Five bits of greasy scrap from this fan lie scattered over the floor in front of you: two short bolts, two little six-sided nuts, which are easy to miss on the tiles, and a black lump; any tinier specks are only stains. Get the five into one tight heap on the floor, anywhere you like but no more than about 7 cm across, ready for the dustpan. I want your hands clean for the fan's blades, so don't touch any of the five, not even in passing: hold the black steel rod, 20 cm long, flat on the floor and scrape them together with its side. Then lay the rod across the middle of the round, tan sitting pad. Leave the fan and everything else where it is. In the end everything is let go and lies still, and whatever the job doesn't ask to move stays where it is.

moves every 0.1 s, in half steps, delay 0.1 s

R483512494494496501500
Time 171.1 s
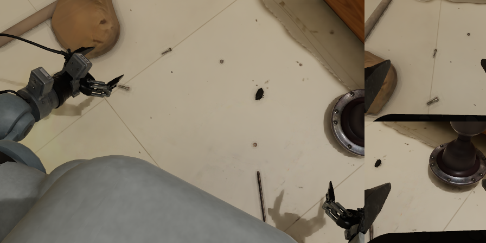C580 R601744257516559579598499481102e564650126 L458742332557558558572499430102e376658217

R466526485488494503500
R449536481483492503500
R441540479483490503500
R445534482486490504500
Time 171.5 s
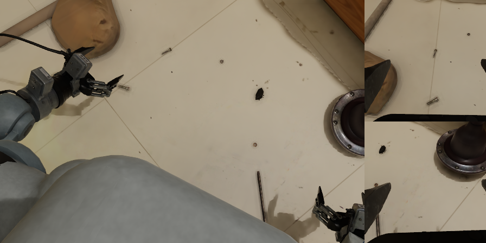C580 R593751254511567573599499487102e566649126 L458742332557558558572499430102e376658217

R446536479483490503500
R445538477480490502500
R449532484483490503500
R450532486485490502500
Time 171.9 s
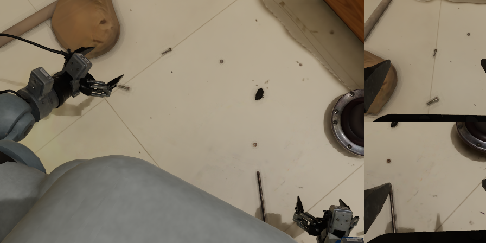C580 R583758248504576564600500493102e568649127 L458742332557558558572499430102e376658217

R446536483484490500500
R447534485485490502500
R447532485485490502500
R450534483484490500500
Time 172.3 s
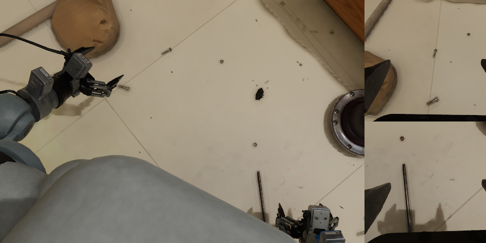C580 R573766244500584555600500500102e570651129 L458742332557558558572499430102e376658217

R450530486486490499500
R470516497493494500500
R475512496494496501500
R477516493493496500500e517508513
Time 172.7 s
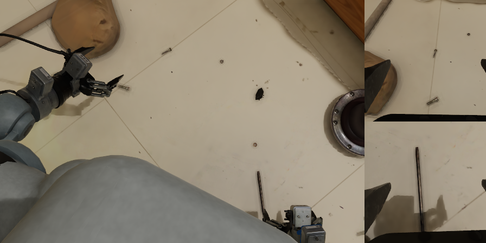C580 R566771241498588548600500505102e571654131 L458742332557558558572499430102e376658217

R475516494493496500500e520508514
R478514494493496500500
R484512496496496500500
R489510497497498499500
